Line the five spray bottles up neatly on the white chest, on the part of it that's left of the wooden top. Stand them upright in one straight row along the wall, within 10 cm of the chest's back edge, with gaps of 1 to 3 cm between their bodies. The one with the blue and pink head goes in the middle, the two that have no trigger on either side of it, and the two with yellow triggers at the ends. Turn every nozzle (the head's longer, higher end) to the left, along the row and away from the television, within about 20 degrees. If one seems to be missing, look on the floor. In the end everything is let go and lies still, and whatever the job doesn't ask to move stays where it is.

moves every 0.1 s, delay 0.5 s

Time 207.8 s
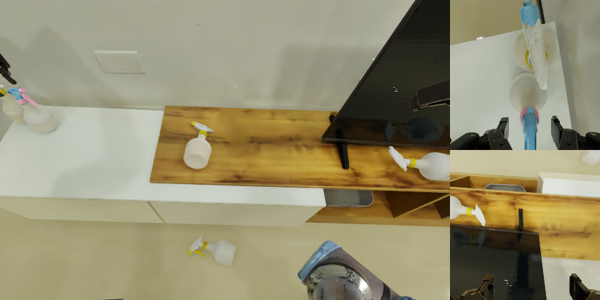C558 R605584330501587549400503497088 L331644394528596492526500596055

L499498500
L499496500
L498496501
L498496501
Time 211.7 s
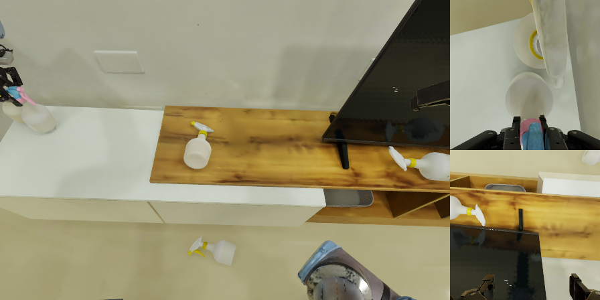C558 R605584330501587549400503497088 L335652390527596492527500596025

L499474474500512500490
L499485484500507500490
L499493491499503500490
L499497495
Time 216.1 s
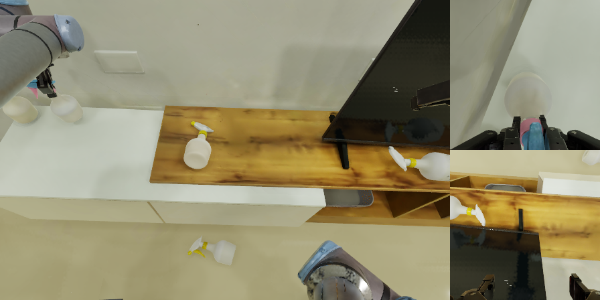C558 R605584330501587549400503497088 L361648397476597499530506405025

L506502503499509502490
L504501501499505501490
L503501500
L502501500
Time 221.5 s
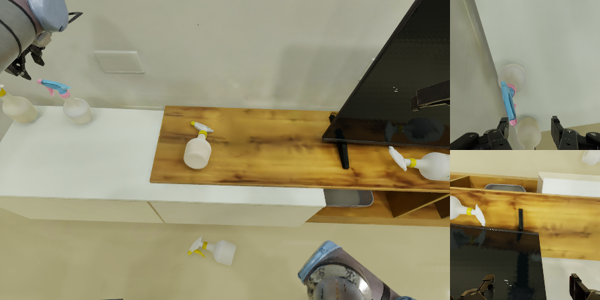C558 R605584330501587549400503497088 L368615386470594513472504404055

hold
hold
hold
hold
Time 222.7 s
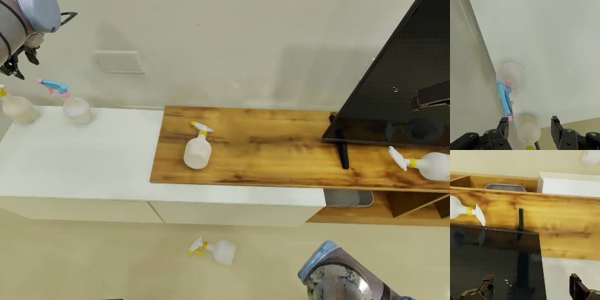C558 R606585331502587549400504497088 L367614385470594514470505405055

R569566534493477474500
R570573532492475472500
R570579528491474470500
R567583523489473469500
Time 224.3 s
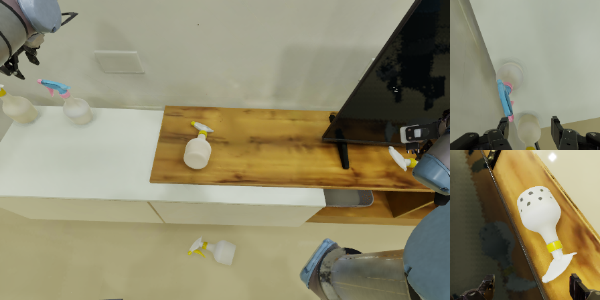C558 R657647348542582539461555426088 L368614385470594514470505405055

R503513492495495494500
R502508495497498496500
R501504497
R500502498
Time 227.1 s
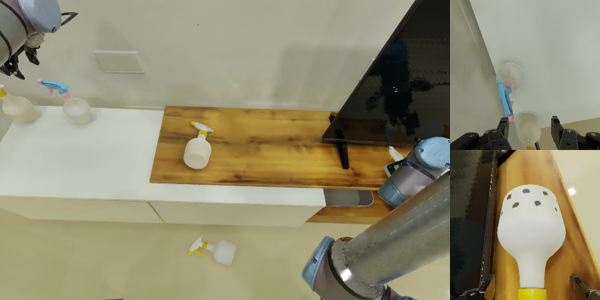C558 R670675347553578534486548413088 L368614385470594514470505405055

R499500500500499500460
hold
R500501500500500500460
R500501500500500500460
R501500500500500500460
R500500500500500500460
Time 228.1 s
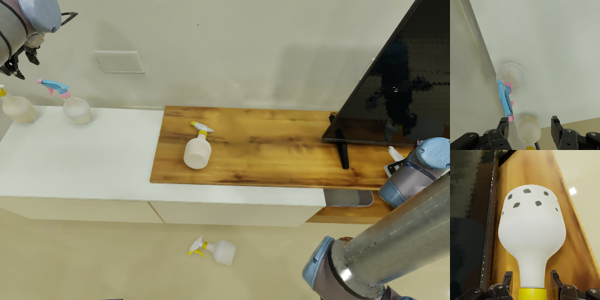C558 R670675347552578535487548413037 L368614385470594514470505405055

hold
hold
hold
hold
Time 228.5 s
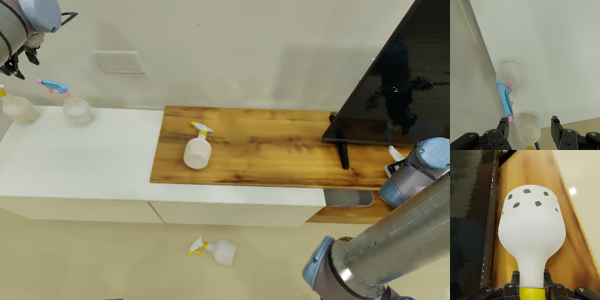C558 R670675347552578535487548413030 L368614385470594514470505405055

R494477496
R489453492500501500490
R476441485495501504490
R464436479489501508490
R455437474485501511490
R450439471481501514490
R460453476485501511490
R471467483489501508490
R483480489494500504490
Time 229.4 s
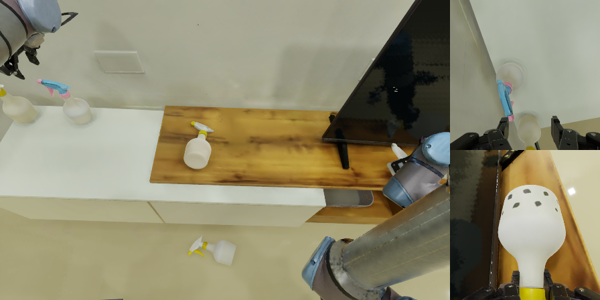C558 R666665345551579533486545412030 L368614385470594514470505405055

R491489495497500502490
R496494498
R498496499
R499497500
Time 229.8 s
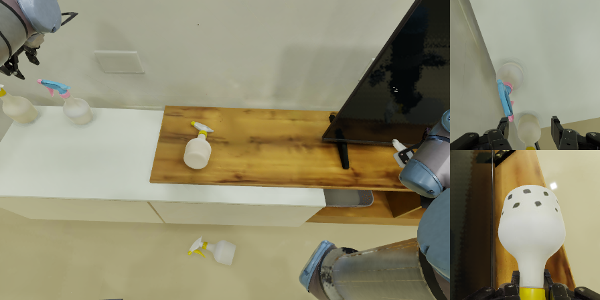C558 R656653339543588521481531407030 L368614385470594514470505405055

hold
hold
hold
hold
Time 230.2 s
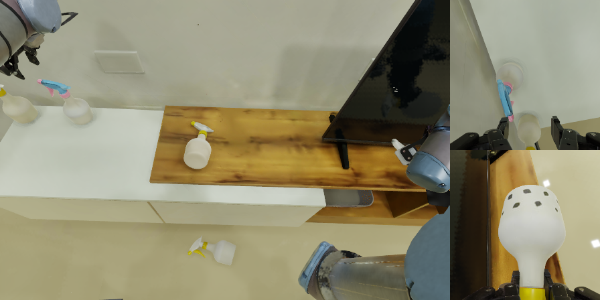C558 R654650338541589518480528406030 L368614385470594514470505405055

hold
R486503506502499503490
R445509517506498513490
R387515527510497527490
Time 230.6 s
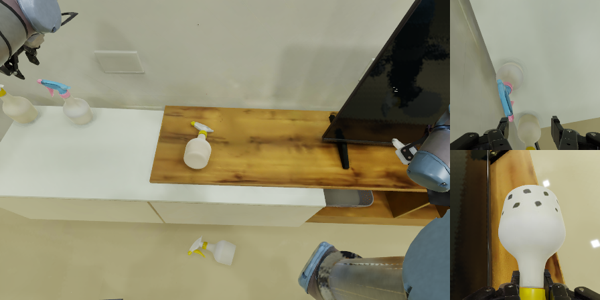C558 R654649338541589518481528406030 L368614385470594514470505405055

R394514523509497525490
R351513520509497536490
R383509511506498528490
R354506502504499536490
R388503498502499528490
R375500489500500531490
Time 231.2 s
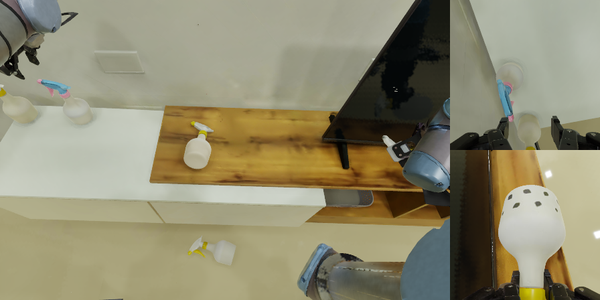C558 R643651342533592523479531407030 L368614385470594514470505405055

R392498486498500527490
R419498487498500521490
R447499490498500514490
R470500493499500508490
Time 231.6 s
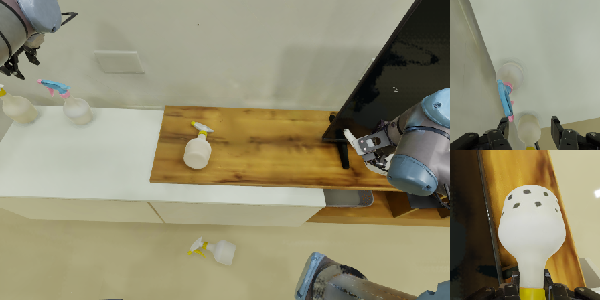C558 R607654346504595530472530409030 L368614385470594514470505405055

R485500496499500504490
R492501497
R496501498
R498501498
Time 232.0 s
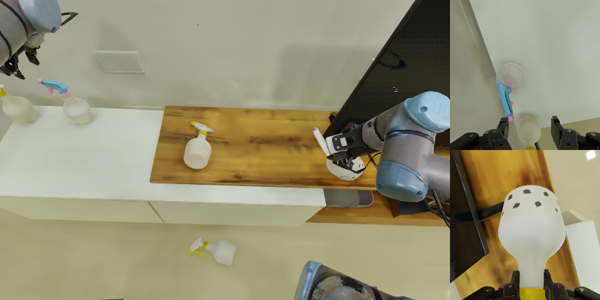C558 R586653343486595530467524409030 L368614385470594514470505405055

hold
hold
hold
hold
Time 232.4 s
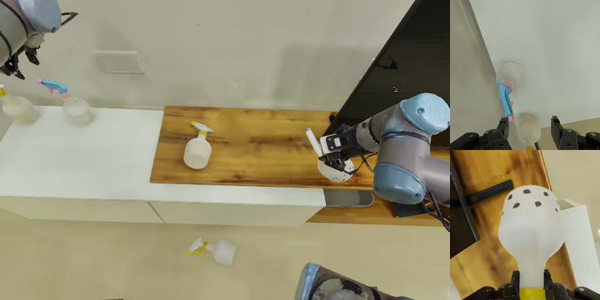C558 R580653342482594529466521408030 L368614385470594514470505405055

hold
R498499506501501501490
R489496519504502504490
R475493539507505510490
R455488560511507517490
R435485577513508524490
R415482587514508530490
R398481589513507536490
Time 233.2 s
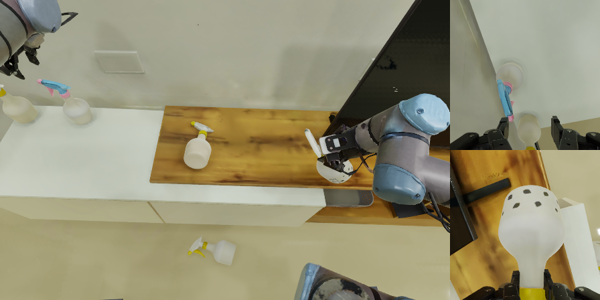C558 R580653342481594529465521409030 L368614385470594514470505405055

R417485567509505529490
R408485559507503532490
R403487548505500533490
R396488540503498535490
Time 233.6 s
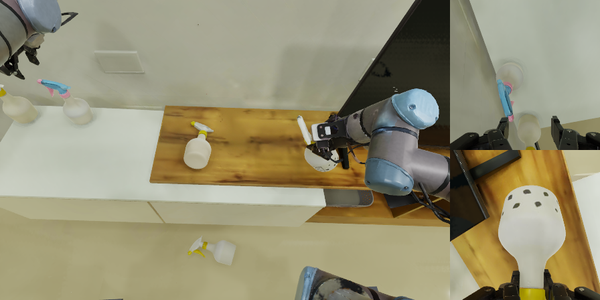C558 R568651357469587539457523413030 L368614385470594514470505405055

R396490529501496534490
R407493518499495530490
R428496509498495523490
R452498504498496515490
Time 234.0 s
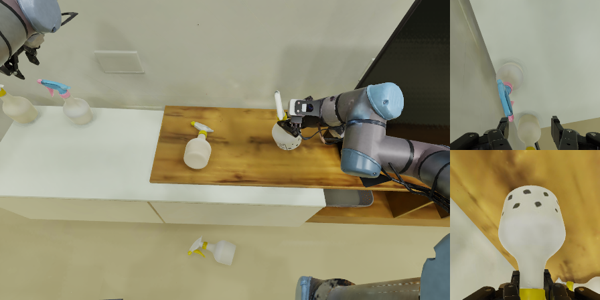C558 R546647374450573547447517417030 L368614385470594514470505405055

R472499501499497509490
R485499500499498505490
R492499500
R496499500
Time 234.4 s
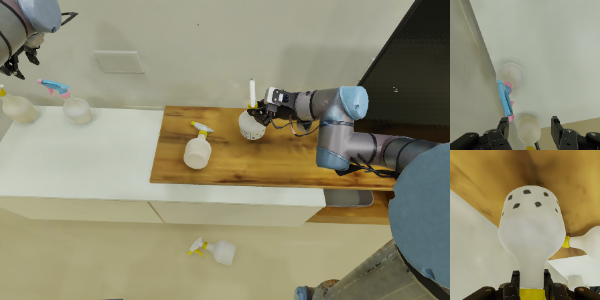C558 R523645381431556546447504415030 L368614385470594514470505405055

R498499501
hold
hold
hold
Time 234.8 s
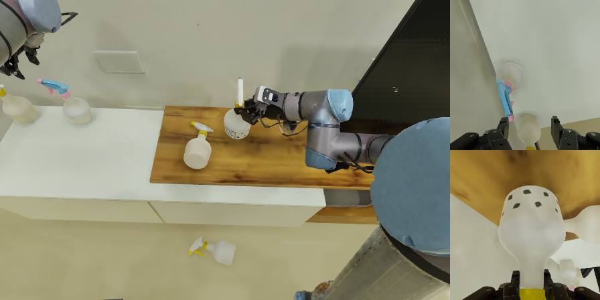C558 R516645381426551544449499414030 L368614385470594514470505405055

hold
hold
hold
R500502499
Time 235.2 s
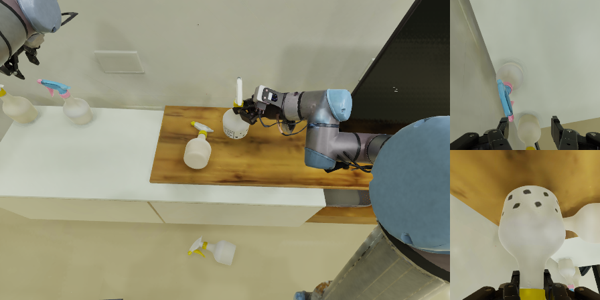C558 R516644382425551543449498414030 L368614385470594514470505405055

R500503499
R500504500
R500505500
R500505500
R500505499
R500505499501501500490
R500505499
R500505499
R501505499
R501505499
R501505500
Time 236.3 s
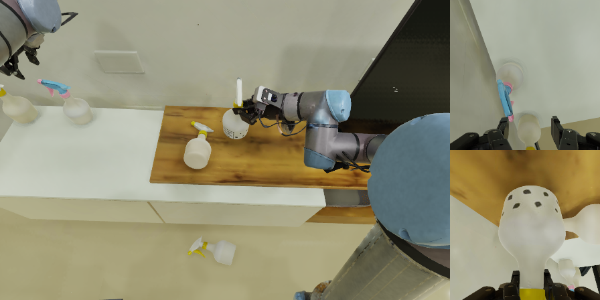C558 R516645382425551543449498414030 L368614385470594514470505405055

R501505500
R501505500
R501505500
R501505500
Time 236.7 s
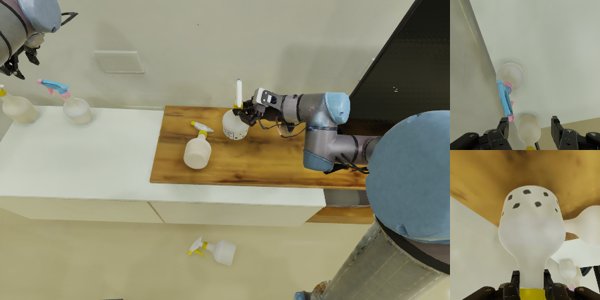C558 R516646382426550544449499414030 L368614385470594514470505405055

R501505500
R501505500
R501505500
R501504500
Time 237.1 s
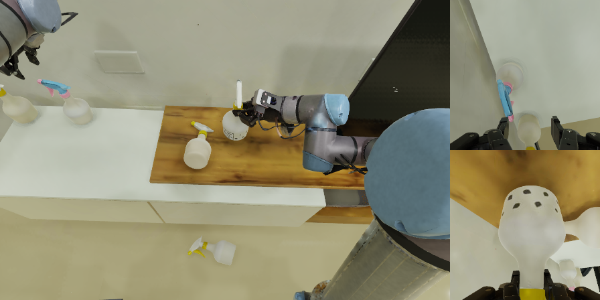C558 R516647382426550544449499414030 L368614385470594514470505405055

R501504500500501500490
R501504500
R501504500
R501504499
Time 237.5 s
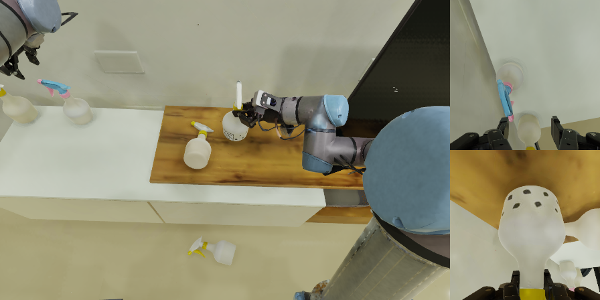C558 R516648382426550544449499414030 L368614385470594514470505405055

R500505499
R500505499
R500505499
R500505500
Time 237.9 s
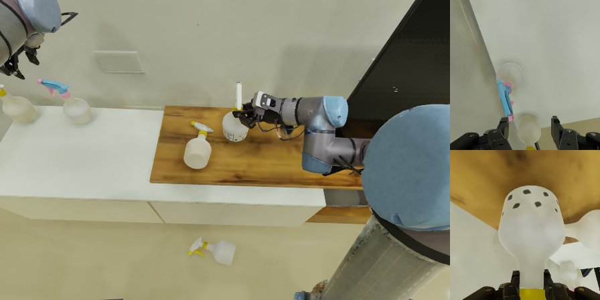C558 R516649382426550544448499415030 L368614385470594514470505405055

R500505500500501500490
R500505500
R500505499
R500505499
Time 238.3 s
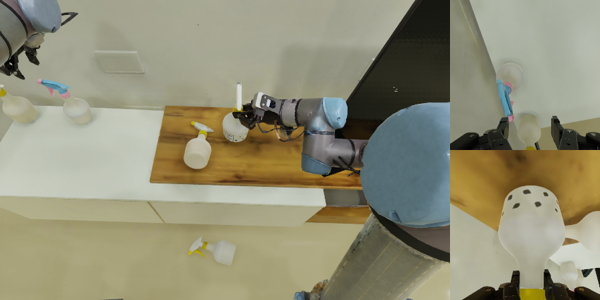C558 R516650382426550545448499415030 L368614385470594514470505405055

R500505499
R501505499
R501505499
R501505499
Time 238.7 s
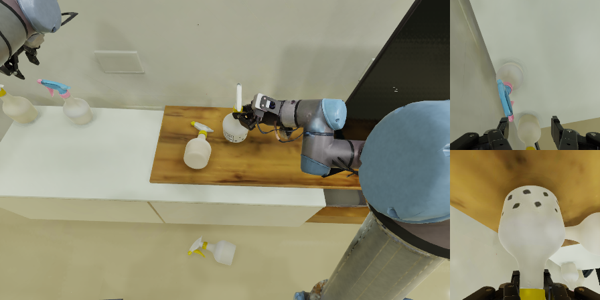C558 R516651382426550545447499415030 L368614385470594514470505405055

R501505500501501500490
R501505500
R501505500
R500504500
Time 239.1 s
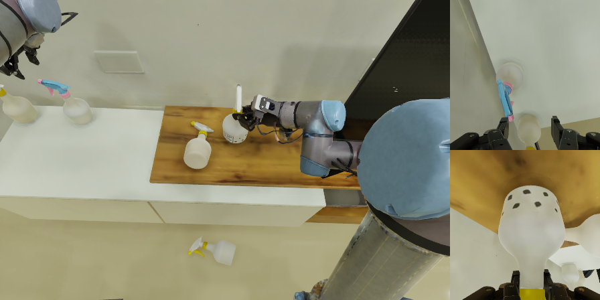C558 R516652382426550545447499415030 L368614385470594514470505405055

R500504500
R500504500
R500503499
R500504499
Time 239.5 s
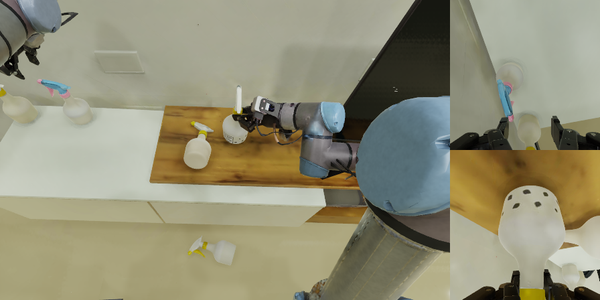C558 R516653382426550546447499415030 L368614385470594514470505405055

R500504499
R500504499
R500505499
R500500500
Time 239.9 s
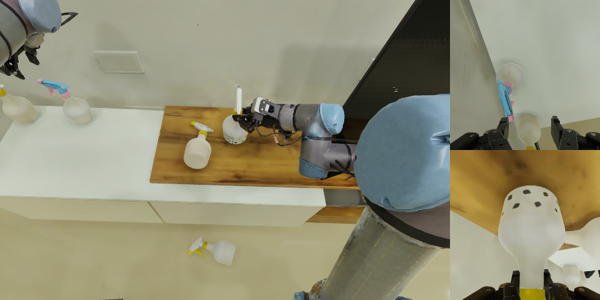C558 R516654382426550546447500415030 L368614385470594514470505405055

hold
R500499500
R500498500
R500497500
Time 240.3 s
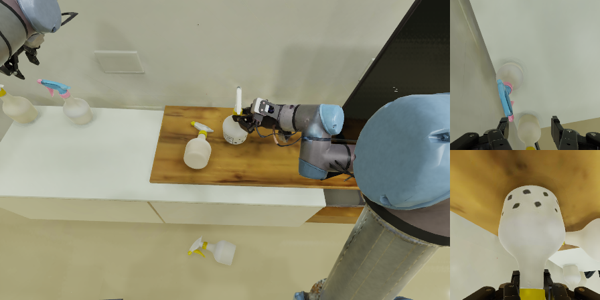C558 R516654382426549546447500415030 L368614385470594514470505405055

R500496500
R500496500
R500497500
R500497500
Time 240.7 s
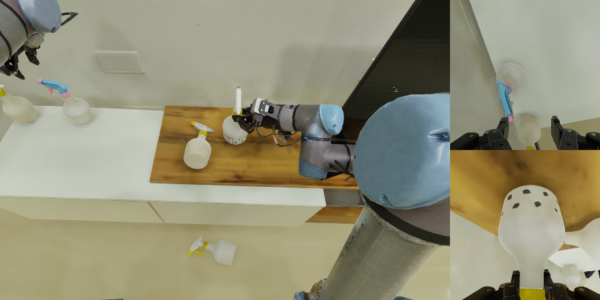C558 R516654382426549546447500415030 L368614385470594514470505405055

hold
hold
hold
hold
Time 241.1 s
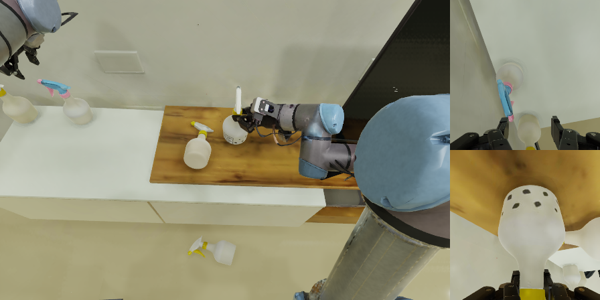C558 R516654382426550546447499415030 L368614385470594514470505405055

hold
hold
hold
R500501500501500500526
R500501500501500500526
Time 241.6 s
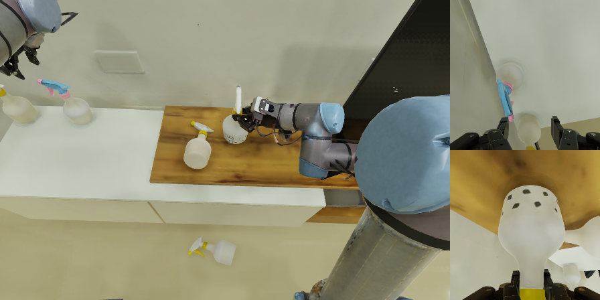C558 R516653382427550546446500416030 L368614385470594514470505405055

R500501500501500500526
R500502500500500500526
R500502500500500500520
hold
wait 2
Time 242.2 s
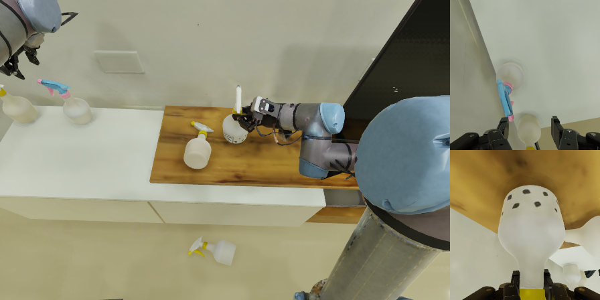C558 R516653382427549547446501416035 L368614385470594514470505405055

hold
hold
hold
hold
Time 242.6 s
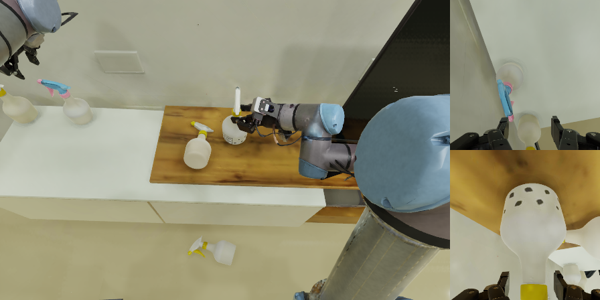C558 R516653382427549547446500416056 L368614385470594514470505405055

hold
R504497497
R509494494
R513491491
R516488490
R518487489
R518487489
R519486489
R519486489
R515489491
R515489491
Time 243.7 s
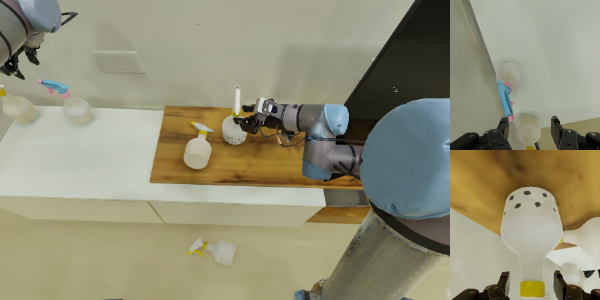C558 R518652380427549547447500416055 L368614385470594514470505405055

R515489491
R516489490
R518488490
R518487489
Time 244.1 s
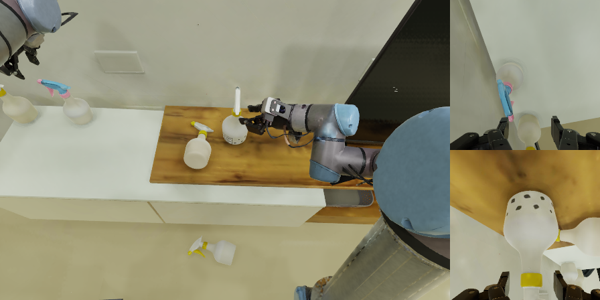C558 R523648377427549547447500416055 L368614385470594514470505405055

R519487489
R519487489
R519487489
R515489491
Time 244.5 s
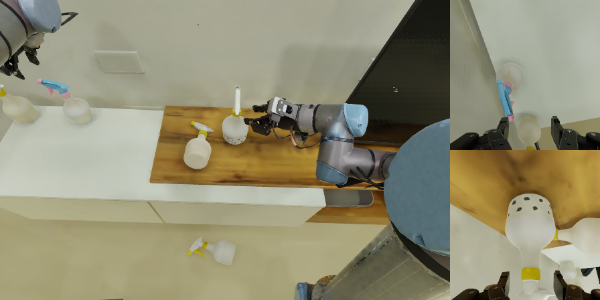C558 R526646375427549547447500416055 L368614385470594514470505405055

R526475487
R537460483
R549446478
R557436475
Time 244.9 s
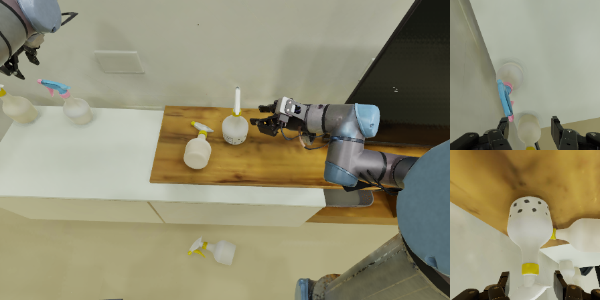C558 R531643372427549547447500415055 L368614385470594514470505405055

R545449479
R547445479
R549443477
R555437475
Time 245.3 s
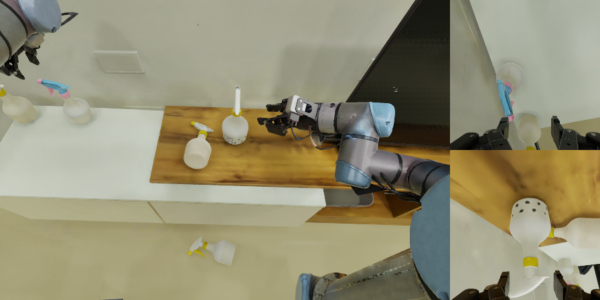C558 R536638370427549547447500415055 L368614385470594514470505405055

R544449480
R546445479
R548442477
R554436475
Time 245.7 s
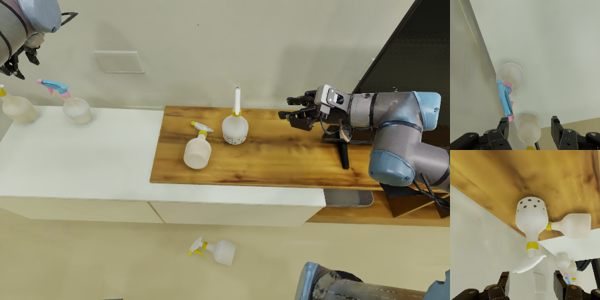C558 R548625364427550546447500415055 L368614385470594514470505405055

R558431473
R545446478
R546444478
R548442477
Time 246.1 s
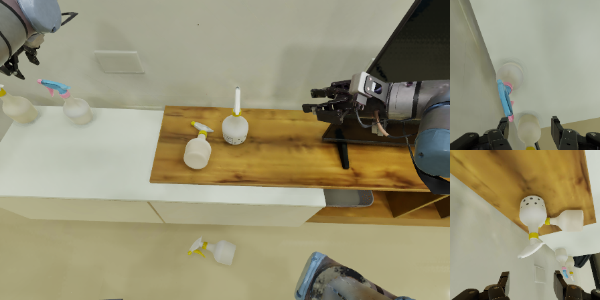C558 R562610359427549546447500415055 L368614385470594514470505405055

R554437475
R559432473
R546447479
R548445478
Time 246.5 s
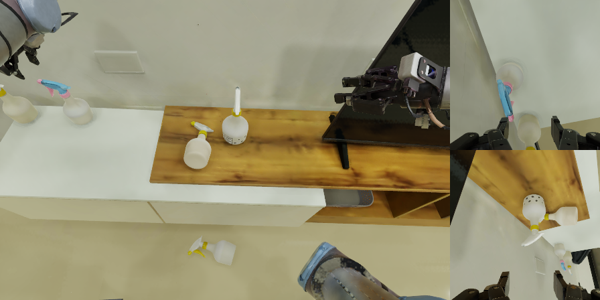C558 R574596353426549547447500415055 L368614385470594514470505405055

R534461484
R524473489
R514484493
R507492497
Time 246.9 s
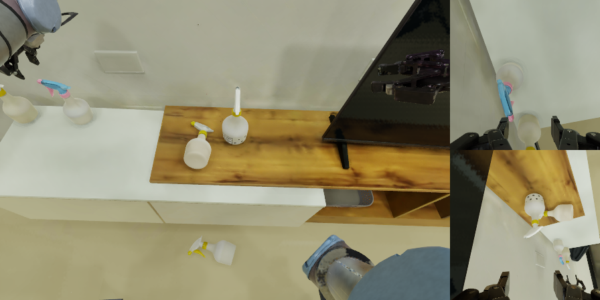C558 R585583348427549547446500416055 L368614385470594514470505405055

R504496498
R502498499
hold
hold
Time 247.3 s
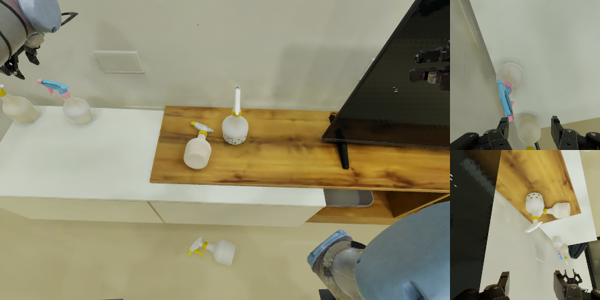C558 R595572344426549547447500415055 L368614385470594514470505405055

hold
hold
hold
L516497506499505499500
